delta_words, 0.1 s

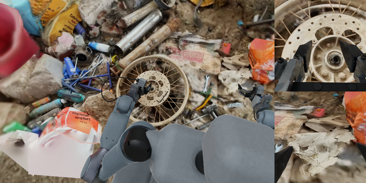R 684 1232 365, 3 58 81, 100 -2 -3, 101. L 67 1246 381, 44 66 61, 87 -13 -48, 46. Camera 1431, 0 97 25, 100 0 0

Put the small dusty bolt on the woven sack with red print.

L left 42 down 1 near 24 tipaway 1 ccw 1 tipright 1 open 14
